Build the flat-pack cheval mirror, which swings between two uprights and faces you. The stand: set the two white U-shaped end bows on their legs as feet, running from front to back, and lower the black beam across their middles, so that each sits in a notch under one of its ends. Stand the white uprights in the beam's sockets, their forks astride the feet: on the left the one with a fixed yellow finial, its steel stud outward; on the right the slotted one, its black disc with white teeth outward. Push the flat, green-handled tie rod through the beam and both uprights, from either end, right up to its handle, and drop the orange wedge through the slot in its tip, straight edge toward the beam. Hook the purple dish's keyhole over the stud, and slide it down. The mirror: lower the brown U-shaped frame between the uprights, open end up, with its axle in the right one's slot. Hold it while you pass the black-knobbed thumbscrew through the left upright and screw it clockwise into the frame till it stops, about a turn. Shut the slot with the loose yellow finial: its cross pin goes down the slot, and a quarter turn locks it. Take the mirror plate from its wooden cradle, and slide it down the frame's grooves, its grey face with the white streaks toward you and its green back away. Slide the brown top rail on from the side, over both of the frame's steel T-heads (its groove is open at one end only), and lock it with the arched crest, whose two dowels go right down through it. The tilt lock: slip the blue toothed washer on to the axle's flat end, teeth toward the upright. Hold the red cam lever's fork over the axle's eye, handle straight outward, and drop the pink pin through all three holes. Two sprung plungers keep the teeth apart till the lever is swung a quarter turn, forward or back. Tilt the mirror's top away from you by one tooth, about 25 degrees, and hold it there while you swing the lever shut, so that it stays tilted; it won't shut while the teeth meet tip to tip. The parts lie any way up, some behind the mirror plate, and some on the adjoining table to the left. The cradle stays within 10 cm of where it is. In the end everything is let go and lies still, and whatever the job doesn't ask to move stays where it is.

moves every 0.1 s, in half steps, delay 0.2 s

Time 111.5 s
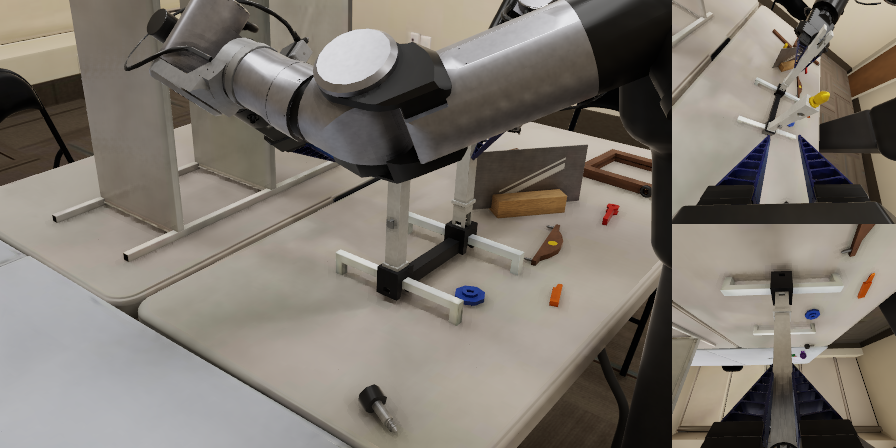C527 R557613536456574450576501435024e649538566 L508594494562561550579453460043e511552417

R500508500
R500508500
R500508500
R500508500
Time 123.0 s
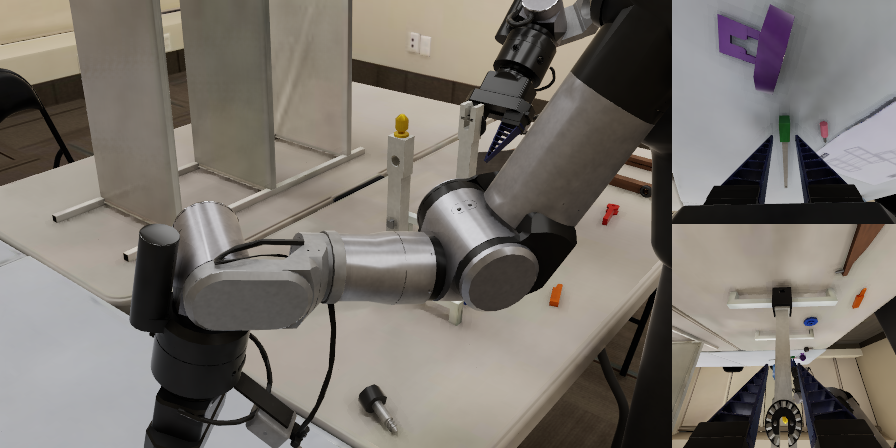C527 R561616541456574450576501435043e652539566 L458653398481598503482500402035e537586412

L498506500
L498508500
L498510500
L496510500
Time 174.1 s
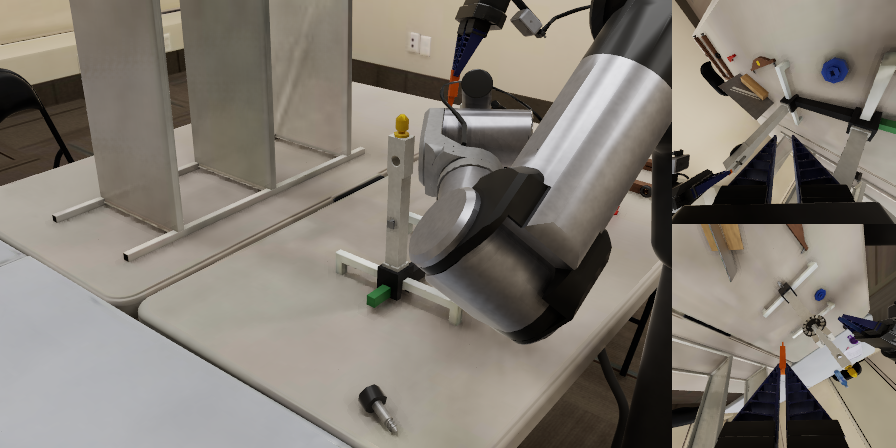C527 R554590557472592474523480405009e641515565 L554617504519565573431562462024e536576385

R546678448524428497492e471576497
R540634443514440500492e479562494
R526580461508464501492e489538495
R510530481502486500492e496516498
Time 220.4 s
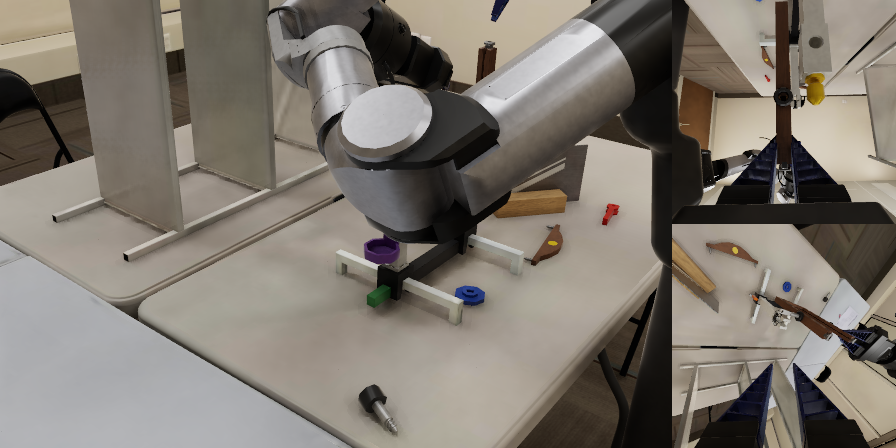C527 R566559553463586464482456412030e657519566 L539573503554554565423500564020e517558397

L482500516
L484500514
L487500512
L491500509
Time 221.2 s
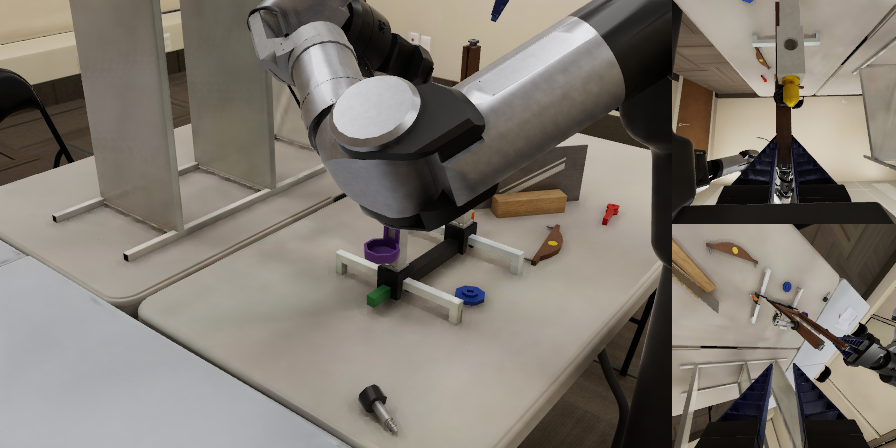C527 R566559553463586464482456412030e657519566 L534573507554554564424500565020e515558402

L493502507
L493502507
L496500504
hold
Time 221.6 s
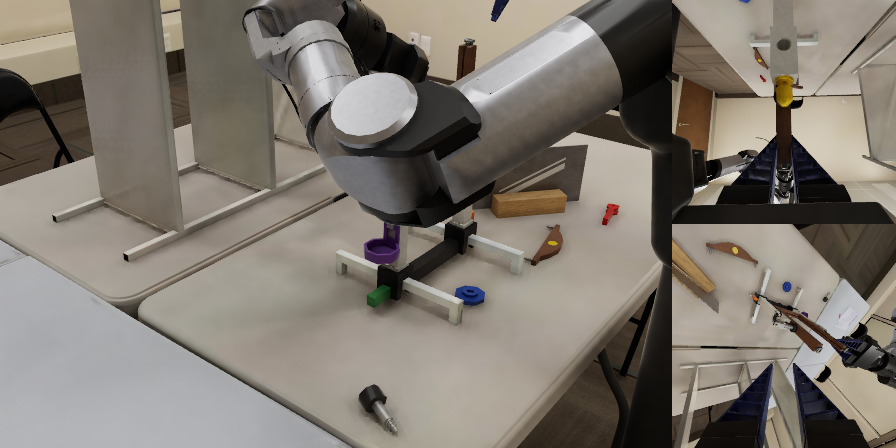C527 R566559553463586464482456412030e657519566 L532573508554554564424500565020e515558404

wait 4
L502504500
L502508500
L500508500
L500508500
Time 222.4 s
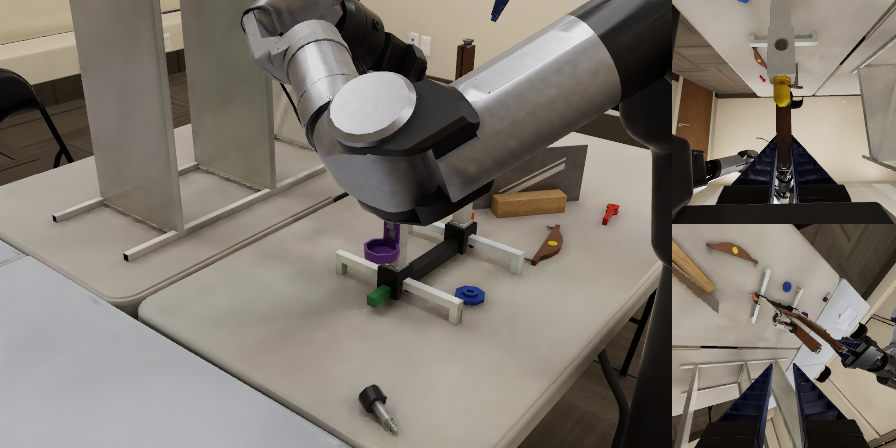C527 R566559553463586464482456412030e657519566 L532573509554554564424499565020e515558404

L500510500
L500510500
L500510500
L500510500
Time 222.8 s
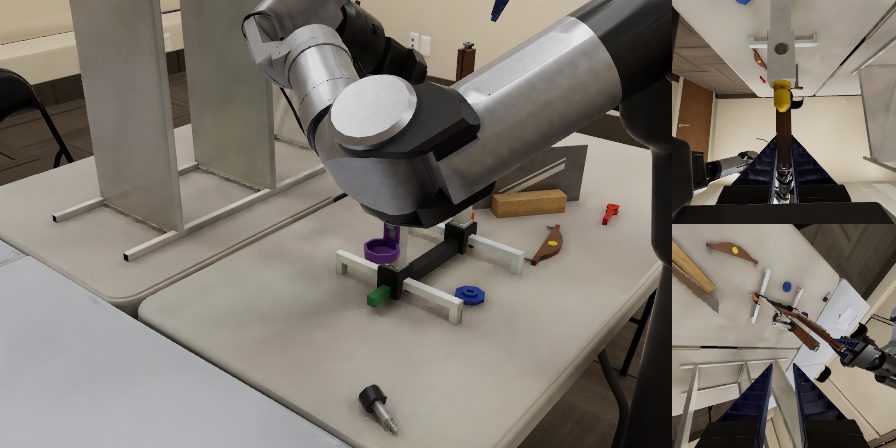C527 R566559553463586464482456412030e657519566 L532574509555554564424499565020e515559404

L500512498
L500512498
L500510500
L500510500
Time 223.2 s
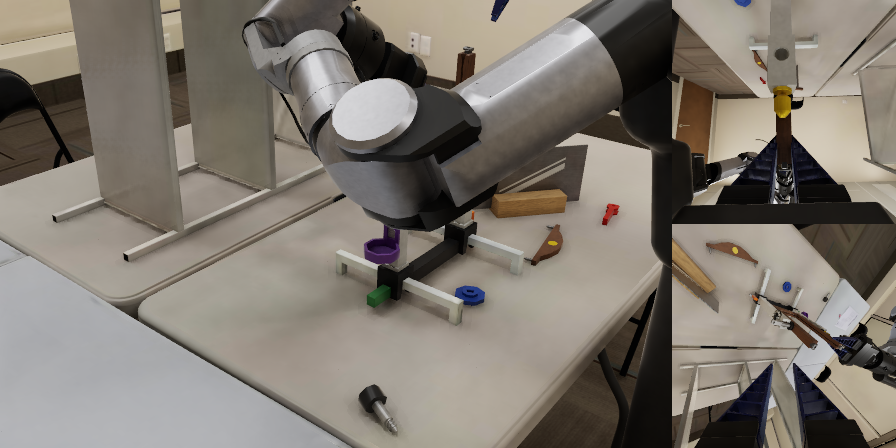C527 R566559553463586464482456412030e657519566 L532576509555554564424499565020e515559404

L498512500
L498514500
L500512500
L500510498
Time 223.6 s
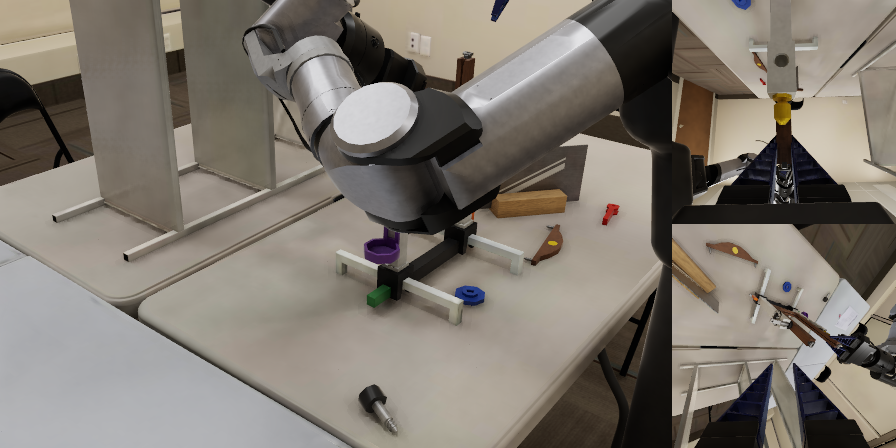C527 R566559553463586464482456412030e657519566 L532578509555554564424499565020e516560404

L500510498
L500510500
L500512500
L500512500
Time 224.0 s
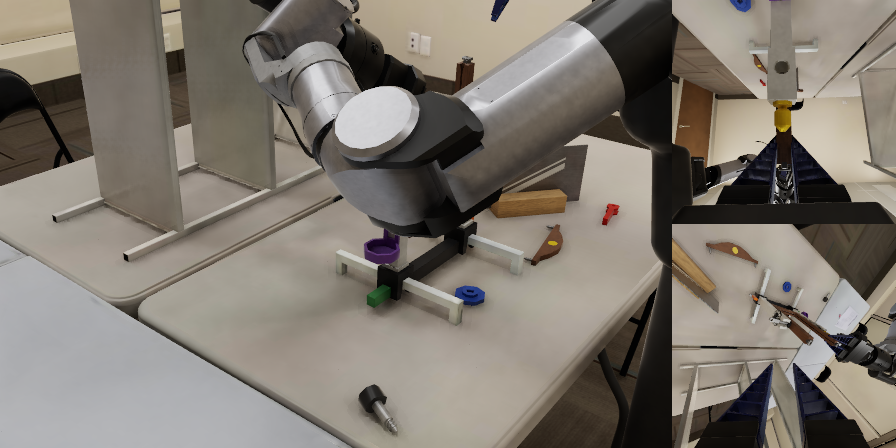C527 R566559553463586464482456412030e657519566 L532580509555554564424499565020e516561404

L500510500
L500510500
L500512498
L500512498
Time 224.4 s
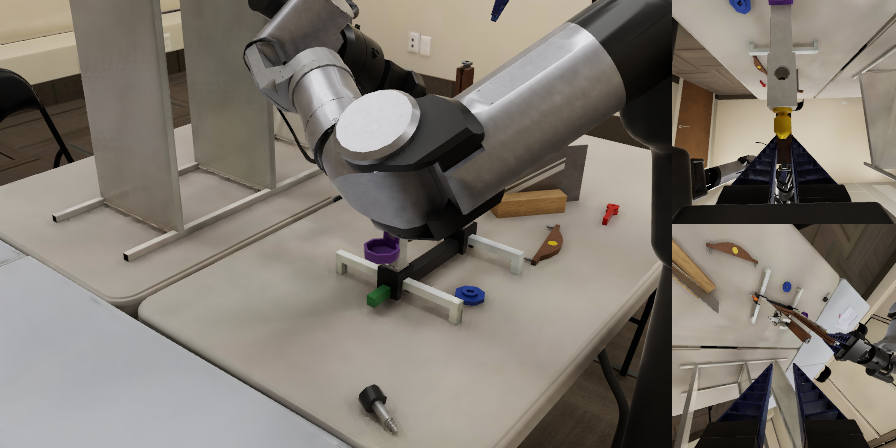C527 R566559553463586464482456412030e657519566 L532582509555554564424499565020e517562404

L500512500
L500510500
L500508500
L500508500
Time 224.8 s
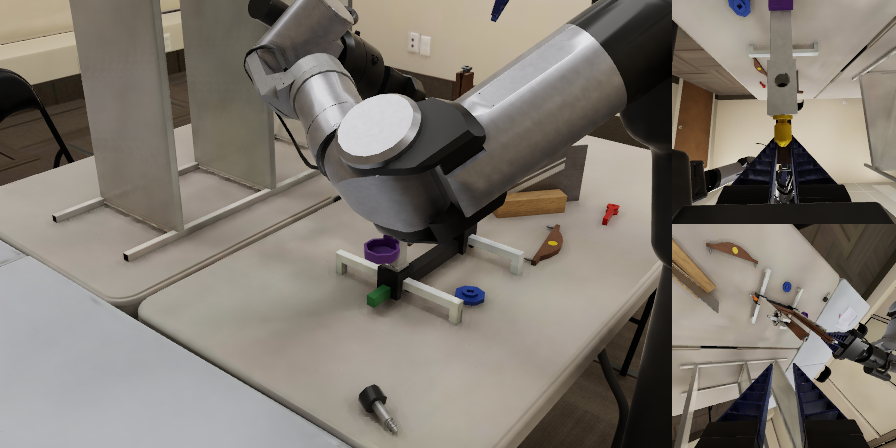C527 R566559553463586464482456412030e657519566 L532584509555554564424499565020e517562404

L500508498
L500508498
L500506500
hold
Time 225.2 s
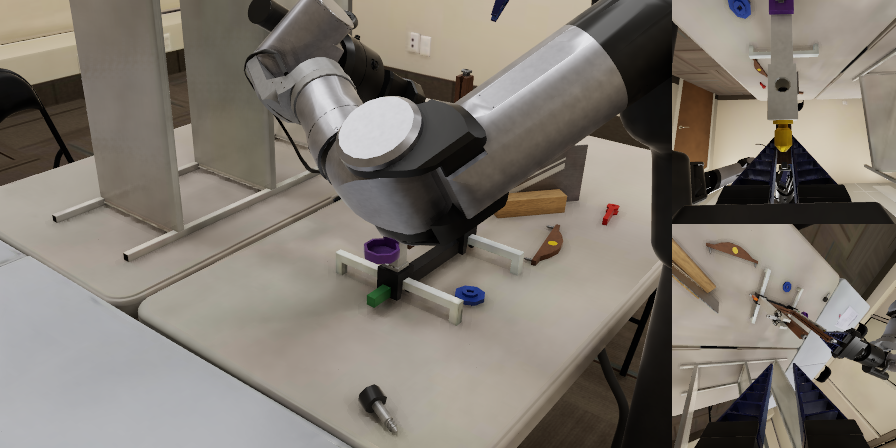C527 R566559553463586464482456412030e657519566 L532585509555554564424499565020e517563404

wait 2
Re498500500
R498502500502496502500e498500500
R498502498504490504500e498500500
R496502496507488505500e496500500
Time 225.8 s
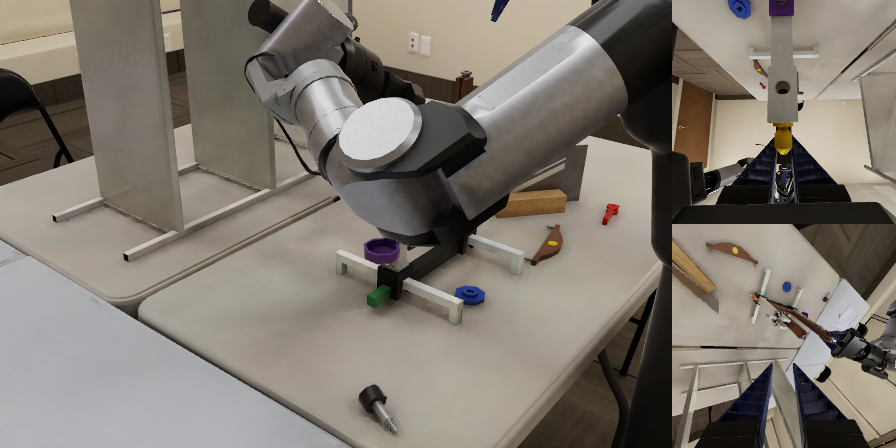C527 R566560553463586464483456412030e657519566 L532585509555554564424499565020e518563404

R495500495509484507500e496502500
R495502493511480509500e496502500
R495504493511476509500e496502500
R493504493513472511500e494502501
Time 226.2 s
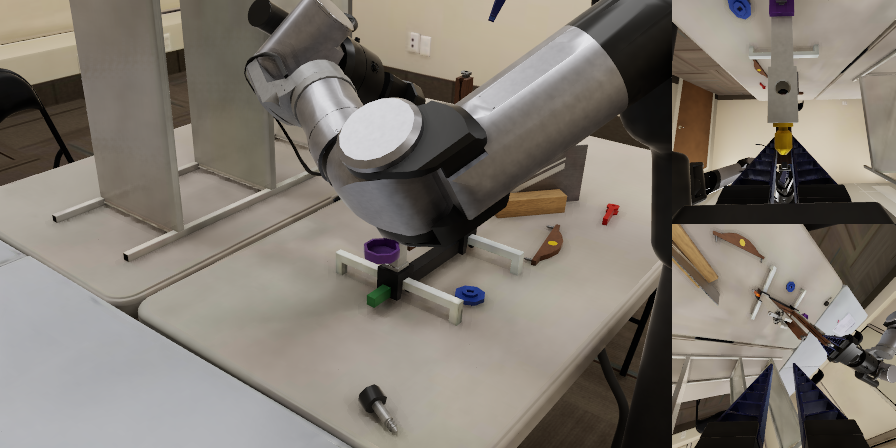C527 R566560552463586465492459409030e657519566 L532585509555554564424500565020e518563403

R493504493514470513500e496502500
R491504491516468514500e496502500
R491504489516466514500e496502500
R491504489518464516500e494502501
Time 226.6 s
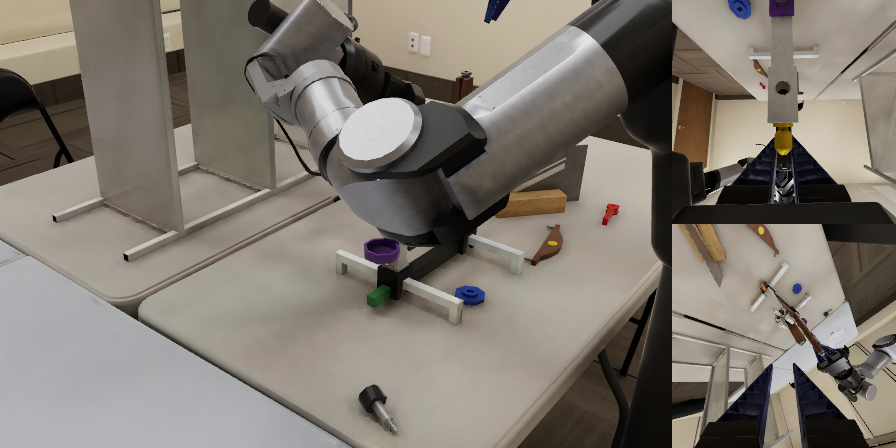C527 R564561551463586466517471406030e656520566 L532585509555554564424500565020e518563403

R491504489518462518500e496504500
R493506489520460518500e494504501
R493506489520458518500e494504501
R490506487520456518500e492502501
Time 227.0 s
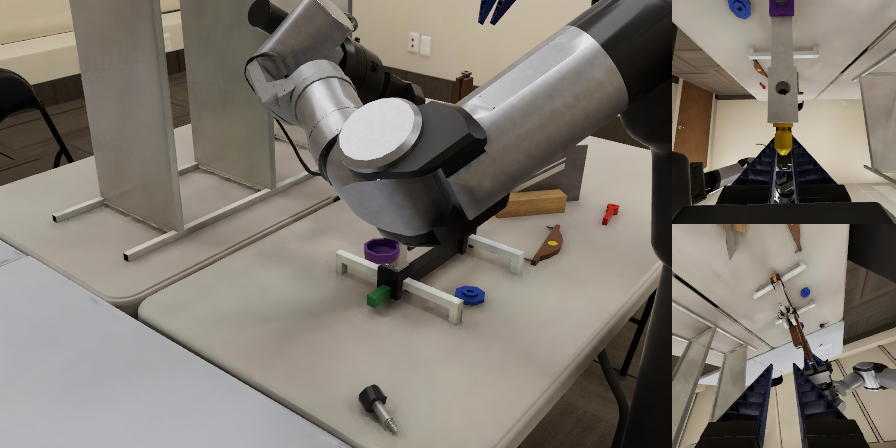C527 R563561550461586468545487412030e655520566 L532585509555554564424500565020e518563403

R488506487522458520500e492502501
R488504487522458520500e494504501
R490506487522454520500e494504501
R490506487523454521500e494502501
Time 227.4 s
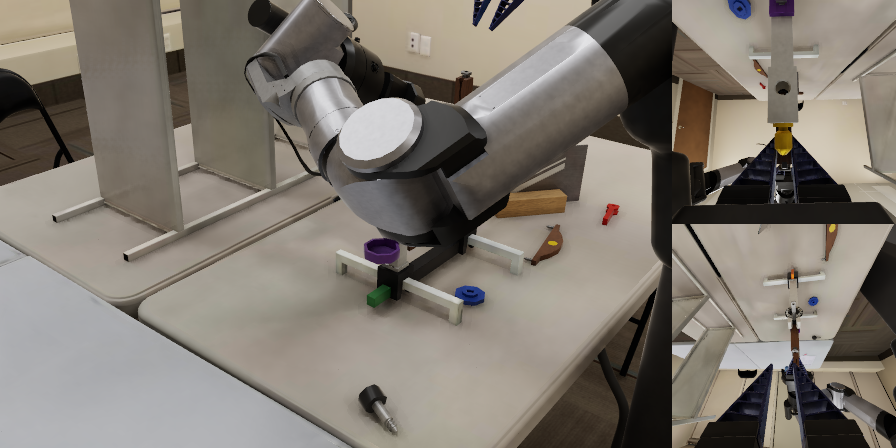C527 R561562548459586469572509431030e654521566 L532585509555554564424500565020e518563403

R490506487523456521500e496502500
R490506487522456520500e494502501
R490506487522456520500e492504501
R490504487522456520500e492504501
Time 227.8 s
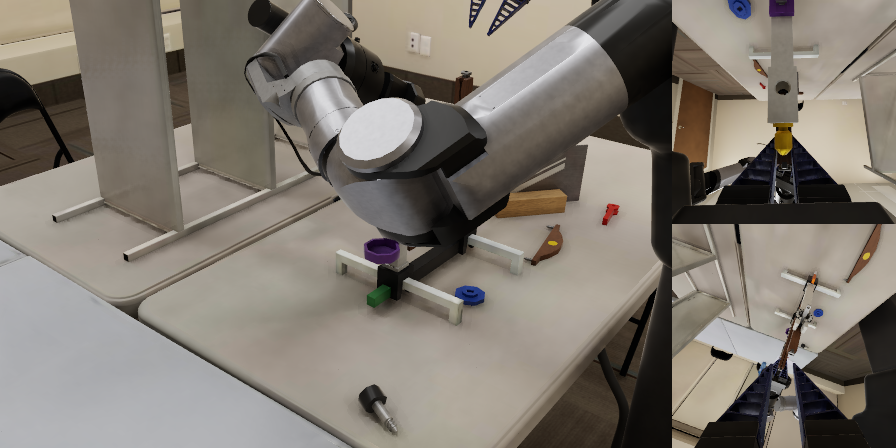C527 R559564545456584469587532462030e653521566 L532585509555554564424500565020e518563403

R490506487522458520500e494502501
R491506489522460520500e494502501
R491504489522460520500e494502501
R490504487520462518500e494502501
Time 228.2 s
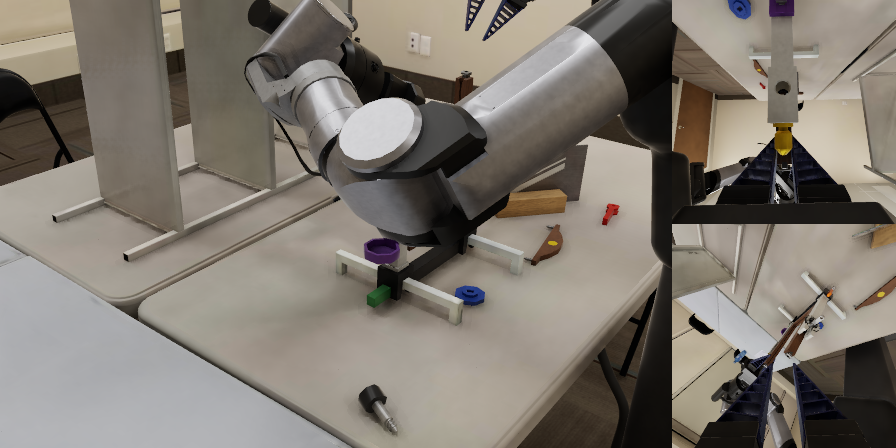C527 R557565544453583469587549498030e652522566 L532585509555554564424500565020e518563403

R492506487518464516500e494502501
R493504489518466516500e494502501
R493502489518468516500e494502501
R493502489516470516500e494502501
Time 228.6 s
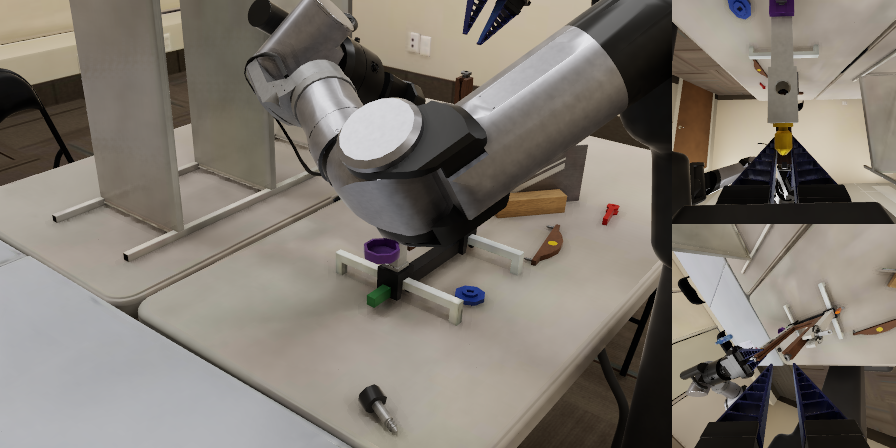C527 R555566542451581468576558529030e651522566 L532585509555554564424500565020e518563403

R493504491514472513500e494502501
R495504491513476511500e494502501
R495502493511480511500e496502500
R495502493509482509500e496502500
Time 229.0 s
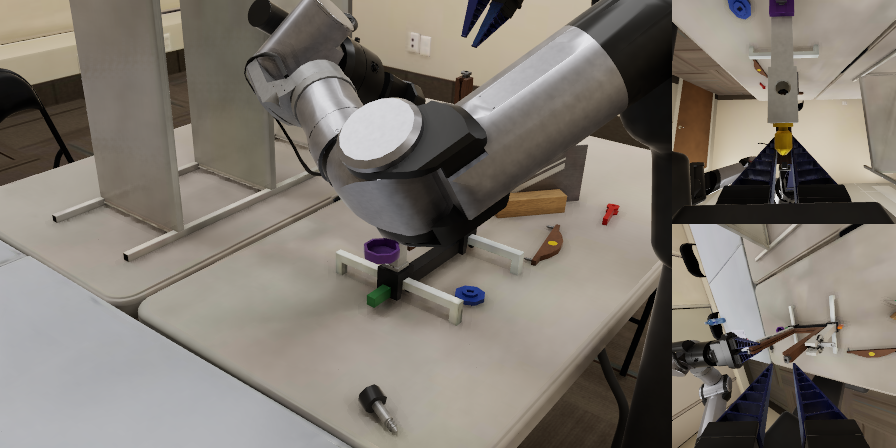C527 R554566540449579466561561551030e650522566 L532585509555554564424500565020e518563403

R497502494507486505500e496500500
R497500494504490504500e496500500
R498500496502496504500e498500500
Re500500500
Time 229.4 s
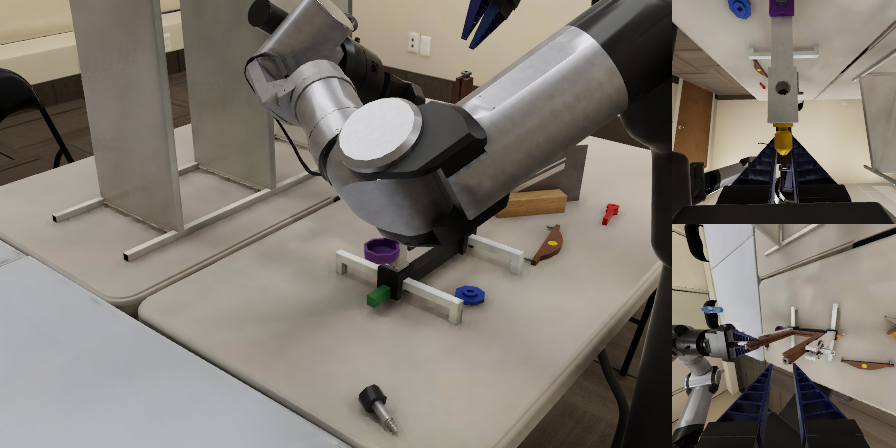C527 R553566540449579465551560562030e650523566 L532585509555554564424500565020e518563403

hold
hold
hold
hold
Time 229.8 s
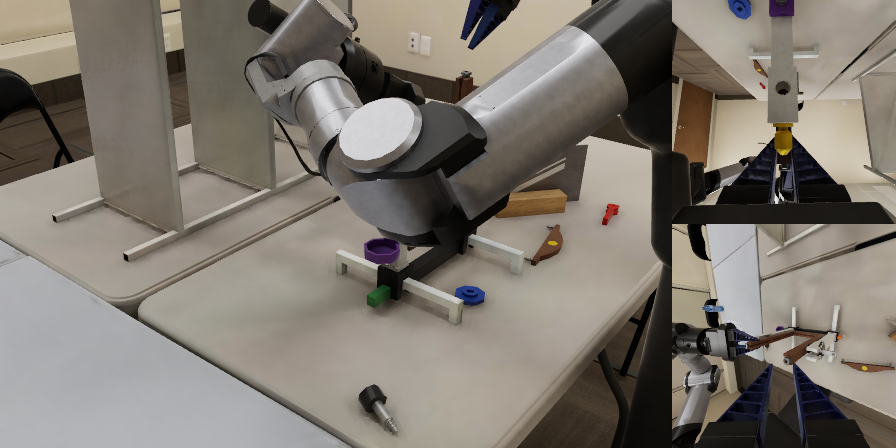C527 R553566539448578465549560563030e650523566 L532585509555554564424500565020e518563403

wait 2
R498500498502498500500e496500500
R496502496504492504500e494500501
R493506489505484505500e492502501
R488510485507480509500e488504499
R482512482510476513500e486506500
R481516476512470515500e484506500
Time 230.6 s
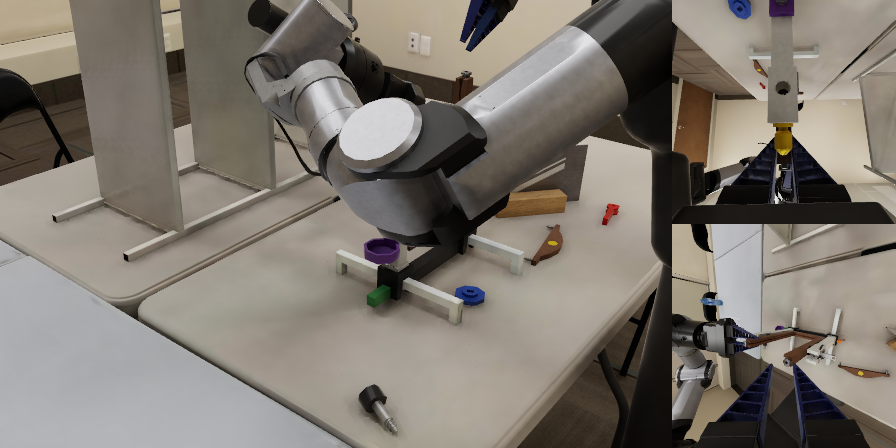C527 R552567538448578465543559568030e649523566 L532585509555554564424500565020e518563403

R479518472514464518500e480506500
R476520471516462520500e480508500
R478522468516460520500e478508499
R478522466519458522500e478506499
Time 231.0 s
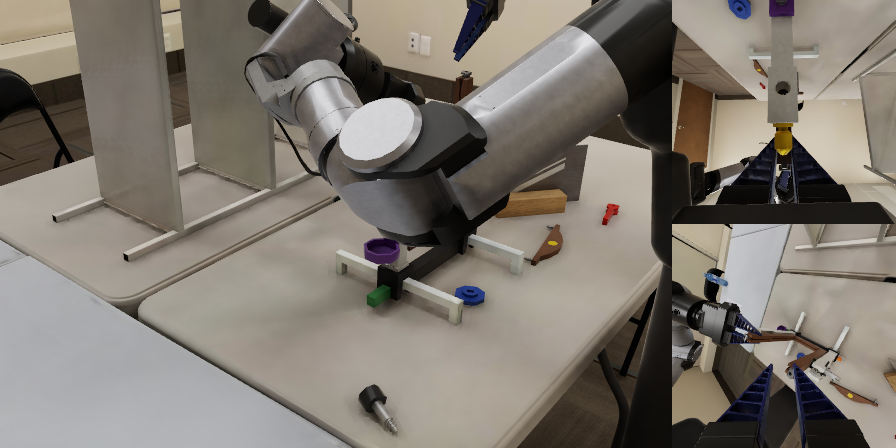C527 R548571533447575459515555582030e645524566 L532585509555554564424500565020e518563403

R476522465519458524500e478506499
R477522462519458526500e477508497
R479522462519458524500e477508497
R482522464519458524500e475506497
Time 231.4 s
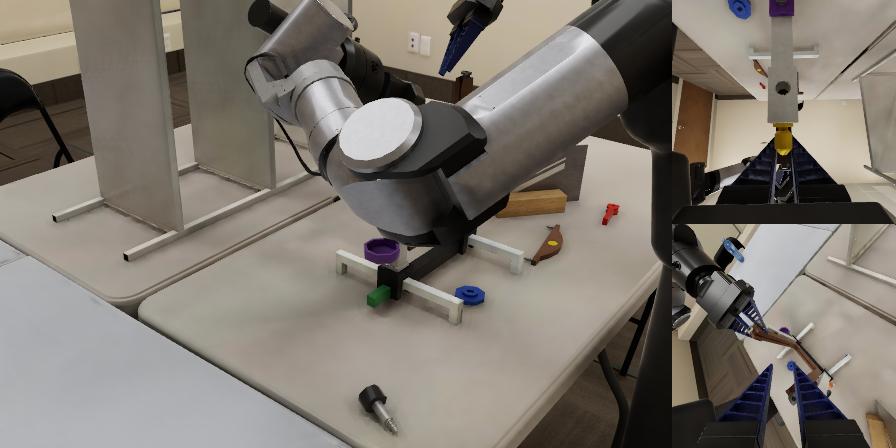C527 R543575526448572454478541588030e641525566 L532585509555554564424500565020e518563403

R480522466519460524500e477504497
R484520468517464522500e479504496
R486518469514468520500e481506496
R489516473514470518500e483504496
